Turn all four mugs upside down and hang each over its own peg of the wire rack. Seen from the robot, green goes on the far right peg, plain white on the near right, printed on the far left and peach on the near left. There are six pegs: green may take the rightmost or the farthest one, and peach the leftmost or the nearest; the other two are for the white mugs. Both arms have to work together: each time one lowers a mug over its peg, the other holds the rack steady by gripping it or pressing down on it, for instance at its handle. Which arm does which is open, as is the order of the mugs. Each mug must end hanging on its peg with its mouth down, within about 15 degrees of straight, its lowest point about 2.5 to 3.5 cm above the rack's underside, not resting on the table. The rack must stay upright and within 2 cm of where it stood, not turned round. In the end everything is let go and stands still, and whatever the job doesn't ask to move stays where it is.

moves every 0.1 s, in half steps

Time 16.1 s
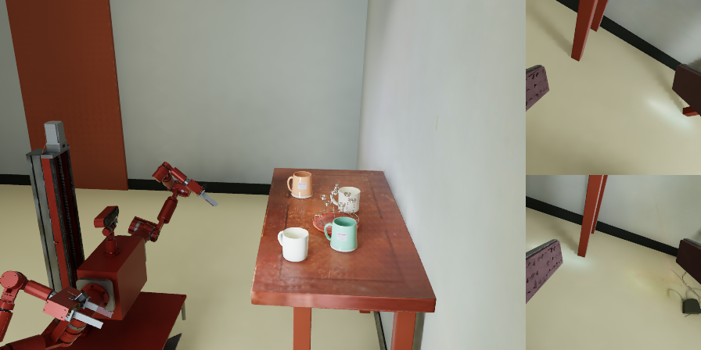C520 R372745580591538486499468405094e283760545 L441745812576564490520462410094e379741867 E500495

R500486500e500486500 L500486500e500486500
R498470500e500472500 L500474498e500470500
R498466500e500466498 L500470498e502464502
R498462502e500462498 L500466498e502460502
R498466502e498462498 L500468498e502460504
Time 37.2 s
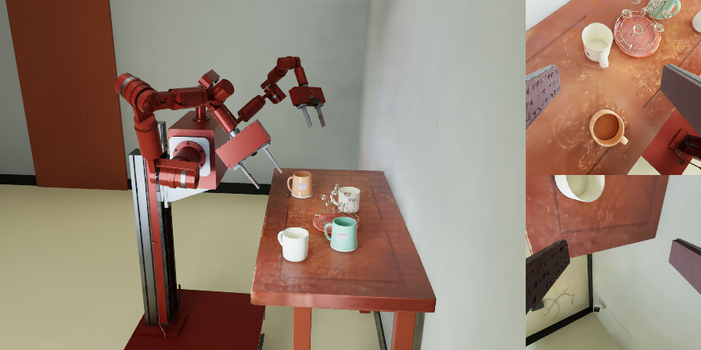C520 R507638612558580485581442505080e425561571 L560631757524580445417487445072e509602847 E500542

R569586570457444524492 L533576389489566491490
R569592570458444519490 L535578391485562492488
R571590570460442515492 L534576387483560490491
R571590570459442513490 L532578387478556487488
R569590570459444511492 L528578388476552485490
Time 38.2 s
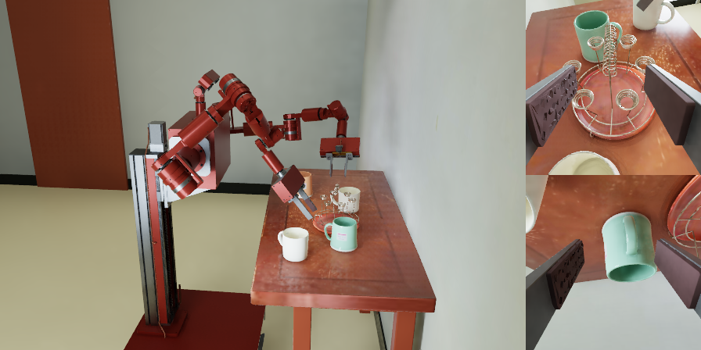C520 R544682647560578482534495594058e484572618 L575666705483557420404509527050e533632803 E500542

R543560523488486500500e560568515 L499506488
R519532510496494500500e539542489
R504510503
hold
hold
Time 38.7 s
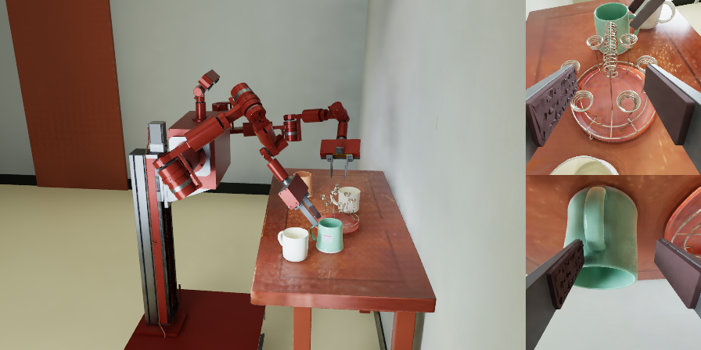C520 R550691650562577481528501596058e492581621 L575668703482557420404509527050e533633800 E500542

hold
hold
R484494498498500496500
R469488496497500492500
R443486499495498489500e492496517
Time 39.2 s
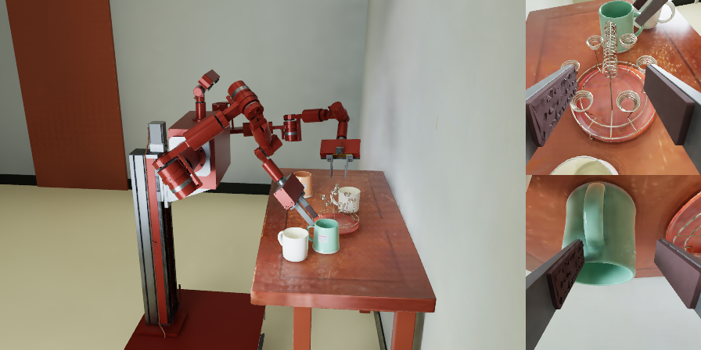C520 R545689649565574480529501596058e490580623 L575668703482557420404509527050e533633800 E500542

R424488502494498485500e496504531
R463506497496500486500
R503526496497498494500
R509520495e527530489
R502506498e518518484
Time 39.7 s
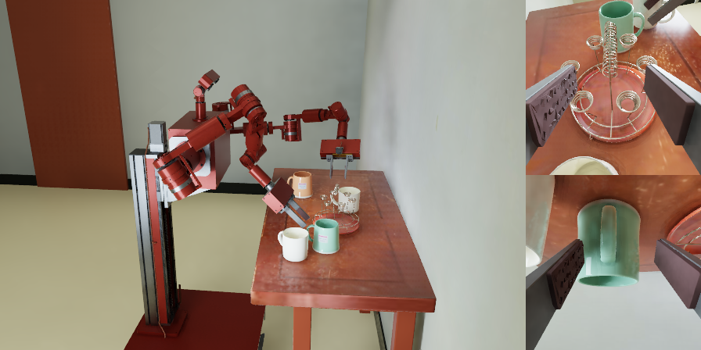C520 R539692648570568479528501596058e493584627 L575668703482557420404509527050e533633800 E500542

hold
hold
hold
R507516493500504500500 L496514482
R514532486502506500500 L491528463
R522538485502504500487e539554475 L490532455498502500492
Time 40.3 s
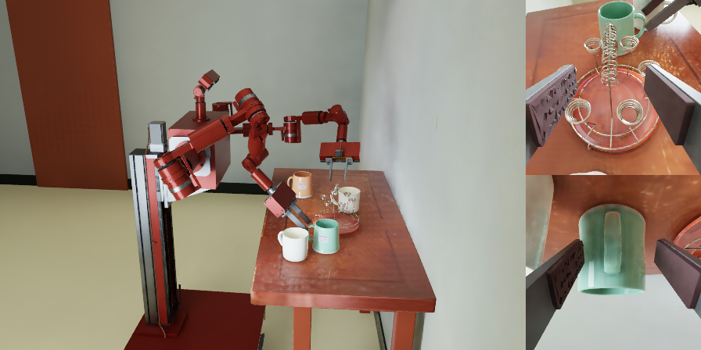C520 R541696647570568478530500595054e495588625 L574670698482557420404509528048e533634798 E500542

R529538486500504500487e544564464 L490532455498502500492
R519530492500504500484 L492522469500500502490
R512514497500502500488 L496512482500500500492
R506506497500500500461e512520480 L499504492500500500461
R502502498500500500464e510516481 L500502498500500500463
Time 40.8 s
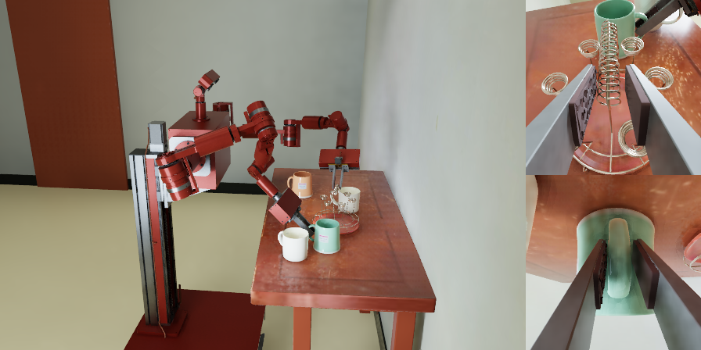C520 R545701645570568476532500595018e502598620 L572675692481556419404508528018e532637792 E500542

R500500500500500502480 L500500500500500500479
R498498500500500500486 L500498500500500500485
R498500500500498500486 L500498500500500500485
R500500500500498500486 L500500500500500500485
hold
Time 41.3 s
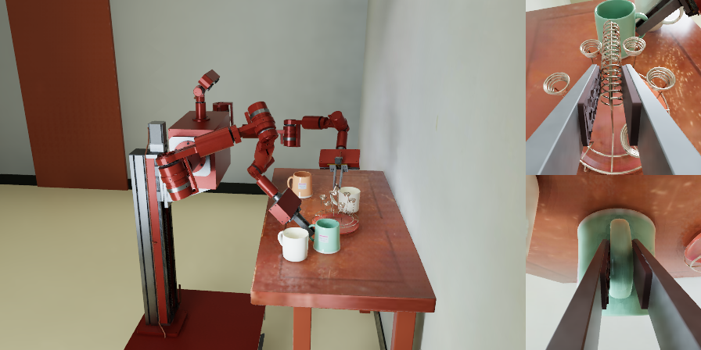C520 R545701645570568477532500595015e502598619 L572675692481556419404508528015e532637792 E500542

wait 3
R500488500
R500478500
R495458511506512515490e495484462
R493436521512524531490e493478446
R489438528522536544490
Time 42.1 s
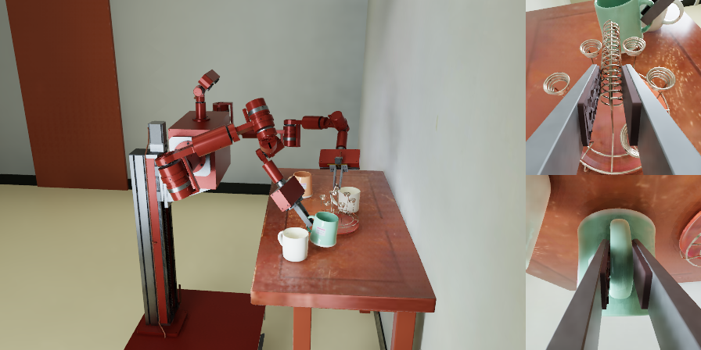C520 R543692648554580474542501591015e501595612 L572675692481556419404508528015e532637792 E500542

R486450532529540551490
R486460534535542550490
R484466532536542550490
R483472528542540547490
R481478527546540545490
